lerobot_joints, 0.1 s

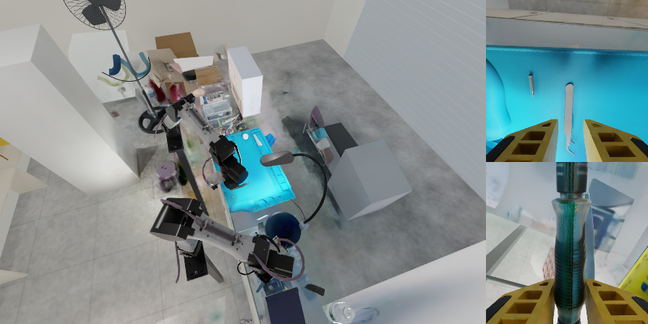R joints -33 89 54 -47 0 -58, 240 -465 61, 12 -8 -99, 42 -90 12, 20. L joints -62 130 109 -64 -3 113, 224 -92 57, 9 -4 -100, -7 100 -5, 19. Camera 141 -547 930, 16 53 -84, 96 -29 0
{"right_j1.pos": -32.7, "right_j2.pos": 89.3, "right_j3.pos": 53.9, "right_j4.pos": -46.8, "right_j5.pos": 0.3, "right_j6.pos": -57.9, "right_grip.pos": 22, "left_j1.pos": -62.4, "left_j2.pos": 130.2, "left_j3.pos": 108.7, "left_j4.pos": -64.3, "left_j5.pos": -3.1, "left_j6.pos": 113.5, "left_grip.pos": 20}

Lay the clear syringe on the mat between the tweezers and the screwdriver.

{"right_j1.pos": -21.0, "right_j2.pos": 78.3, "right_j3.pos": 52.9, "right_j4.pos": -55.7, "right_j5.pos": 2.7, "right_j6.pos": -43.3, "right_grip.pos": 0, "left_j1.pos": -58.4, "left_j2.pos": 116.8, "left_j3.pos": 98.1, "left_j4.pos": -63.1, "left_j5.pos": -6.7, "left_j6.pos": 92.9, "left_grip.pos": 20}
